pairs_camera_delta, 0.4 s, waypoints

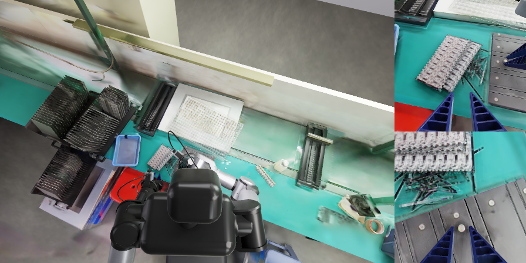R -92 199 1326, -38 4 92, 62 -73 29, 22. L -236 252 1202, 15 -51 85, 99 14 -10, 24. Camera 1330, -1 -38 -93

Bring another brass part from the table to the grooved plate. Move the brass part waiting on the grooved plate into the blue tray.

R: position x=+14 y=-5 z=-15 rotation rx=+0.0 ry=+0.1 rz=+0.4 grip=+1 | L: position x=+9 y=-6 z=+5 grip=-1
